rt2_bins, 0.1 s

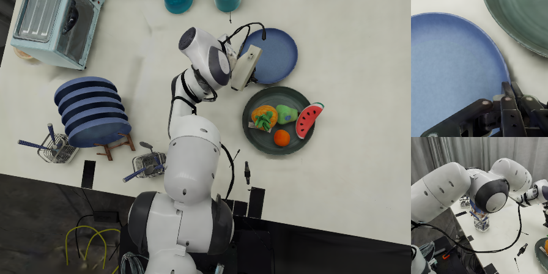R 743 -252 29, -7 -55 -83, -83 50 -25, 4. Camera 421 -205 926, 13 15 -98, -2 -99 -15

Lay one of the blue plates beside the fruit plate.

0 128 128 128 128 128 128 254
